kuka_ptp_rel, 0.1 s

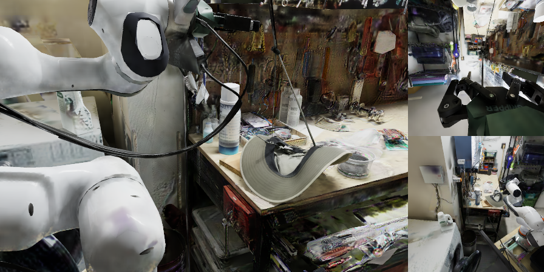R joints -37 -74 35 -163 9 175 27, 427 -18 471, 87 -48 -11, 48 88 2, 88. Camera -291 -325 504, 80 47 -37, 51 -86 0

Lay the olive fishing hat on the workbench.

END
